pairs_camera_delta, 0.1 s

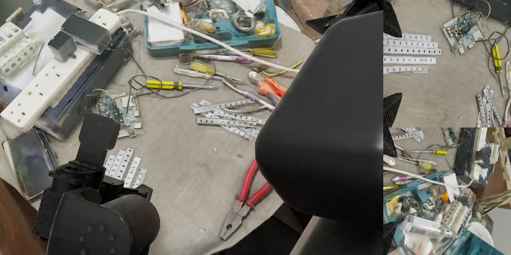R 234 -255 830, -79 5 61, 25 -88 39, 95. L -136 104 763, 14 0 99, 95 28 -13, 85. Camera 821, 0 -43 -90

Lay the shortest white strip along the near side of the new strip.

L: position x=-3 y=+5 z=-6 rotation rx=+0.4 ry=+0.3 rz=-0.3 grip=+1
